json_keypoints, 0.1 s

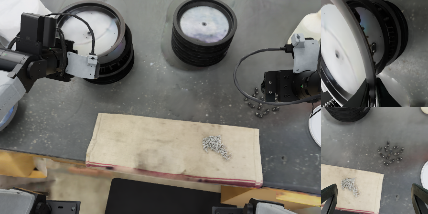R 288 -317 296, 48 4 -87, 10 -100 1, 92. L 395 213 226, 64 -14 -76, -75 14 -65, 10. Camera -33 -28 840, 42 0 -91, 4 -100 2
{"right": {"points": [230.3, -321.7, 401.3, 282.8, -261.4, 295.7, 293.7, -372.9, 296.9]}, "left": {"points": [318.3, 229.7, 317.1, 383.8, 215.4, 216.5, 406.0, 211.4, 235.9]}}

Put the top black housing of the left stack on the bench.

{"right": {"points": [227.9, -303.0, 397.1, 279.3, -244.0, 290.5, 300.7, -352.6, 298.5]}, "left": {"points": [288.1, 243.5, 295.1, 353.6, 233.1, 194.6, 369.2, 231.1, 207.0]}}
